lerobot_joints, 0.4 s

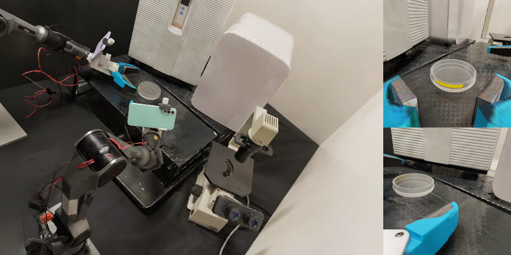R joints 0 94 -42 -61 -55 169, 462 -75 21, 73 67 -16, 68 -74 -1, 133. L joints 4 100 -59 78 -54 75, 499 63 38, 63 -75 -21, -76 -65 4, 126. Camera -169 -514 702, 68 27 -68, 61 -72 33
{"right_j1.pos": 0.1, "right_j2.pos": 94.0, "right_j3.pos": -42.0, "right_j4.pos": -61.1, "right_j5.pos": -55.4, "right_j6.pos": 168.9, "right_grip.pos": 96, "left_j1.pos": 3.9, "left_j2.pos": 99.7, "left_j3.pos": -59.0, "left_j4.pos": 77.8, "left_j5.pos": -54.0, "left_j6.pos": 75.1, "left_grip.pos": 91}

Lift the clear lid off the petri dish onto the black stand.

{"right_j1.pos": 1.0, "right_j2.pos": 96.7, "right_j3.pos": -45.1, "right_j4.pos": -63.5, "right_j5.pos": -57.7, "right_j6.pos": 169.9, "right_grip.pos": 96, "left_j1.pos": 3.1, "left_j2.pos": 102.9, "left_j3.pos": -64.3, "left_j4.pos": 80.9, "left_j5.pos": -56.4, "left_j6.pos": 72.2, "left_grip.pos": 91}
